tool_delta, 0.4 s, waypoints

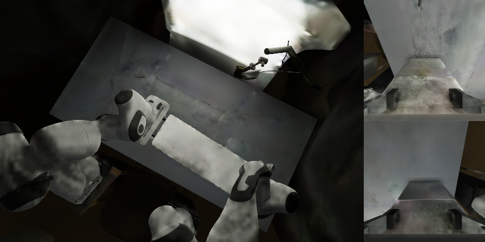R 258 1172 -35, -34 92 22, -54 0 -84, 77. L -100 1169 186, 35 90 -25, 53 2 85, 77. Camera 1340, 0 98 18, 100 0 0

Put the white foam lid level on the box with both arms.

R498506519499497499501 L491497511498501500501
